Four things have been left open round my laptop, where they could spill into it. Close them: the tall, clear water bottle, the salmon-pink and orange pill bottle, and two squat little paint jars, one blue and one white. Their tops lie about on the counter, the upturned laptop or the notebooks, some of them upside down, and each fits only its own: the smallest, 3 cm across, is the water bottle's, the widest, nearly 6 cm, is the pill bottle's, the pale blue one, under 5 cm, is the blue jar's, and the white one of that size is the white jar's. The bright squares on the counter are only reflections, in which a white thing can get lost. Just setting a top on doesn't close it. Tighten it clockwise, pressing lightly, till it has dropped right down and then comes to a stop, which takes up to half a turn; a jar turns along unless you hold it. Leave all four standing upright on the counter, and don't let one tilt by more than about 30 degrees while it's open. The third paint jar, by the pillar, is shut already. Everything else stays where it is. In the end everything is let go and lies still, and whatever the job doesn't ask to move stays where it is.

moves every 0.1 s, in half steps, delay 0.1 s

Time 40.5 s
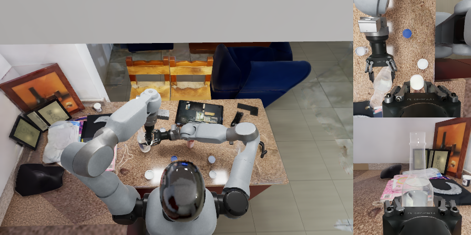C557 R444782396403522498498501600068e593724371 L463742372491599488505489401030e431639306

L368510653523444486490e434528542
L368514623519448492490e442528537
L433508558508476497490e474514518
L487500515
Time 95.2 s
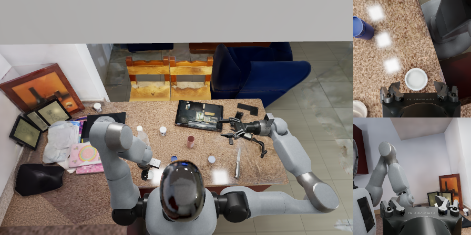C557 R550709373401490493492517598079e647718293 L458810349500600500472500404078e443646331

L496530502e432538546
L506530503
L504526502
L502514502500500500460e466522519
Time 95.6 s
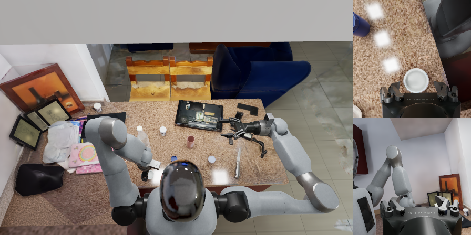C557 R550709373401490493492517598079e647718293 L457816349499600500473500404078e436651337

L500504502500500500460e465514509
L506502501498500498460
L502502498498502500460
L502502500500502500460
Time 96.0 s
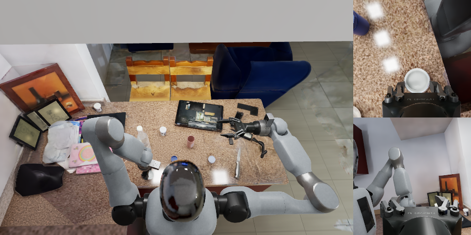C557 R550709373401490493492517598079e647718293 L457816349499600500473500404055e433653338

L504502498500502498460
L502466498
L502430498
L522402504501506484490e420456382
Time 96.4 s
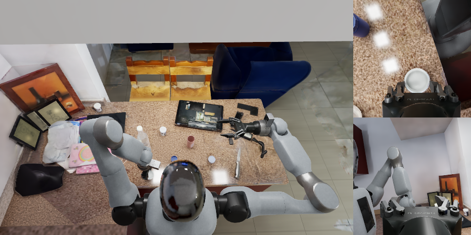C557 R550709373401490493492517598079e647718293 L457810349499600500472499404055e429650331

L544396502499514470490e391474370
L532436505500510478490
L507480509503502494490
hold
